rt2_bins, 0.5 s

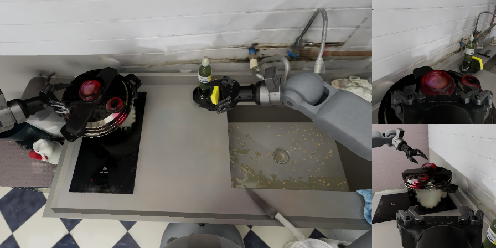R 521 0 305, 22 90 -38, 97 -24 0, 86. L 555 463 283, 63 -64 -43, -71 -70 0, 102. Camera 139 6 899, 42 8 -91, 3 -100 -7

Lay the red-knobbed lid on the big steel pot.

0 128 128 128 128 128 128 40 93 162 154 128 128 128 0
